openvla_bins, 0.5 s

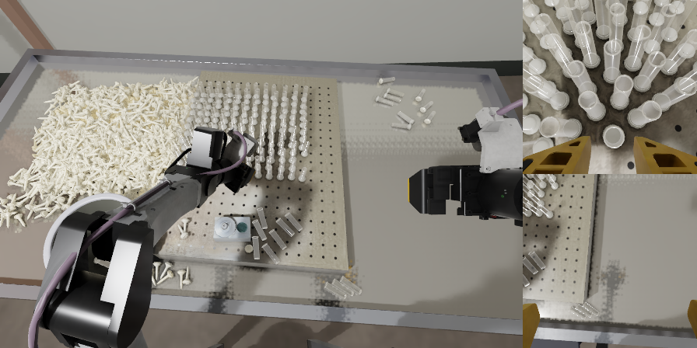R 289 21 423, -2 -2 100, 100 -2 2, 94. L -47 -19 734, 44 -13 89, 77 55 -31, 27. Camera 701, 0 -47 -88

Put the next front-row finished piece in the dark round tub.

128 128 128 128 128 128 255 130 128 133 128 128 128 71
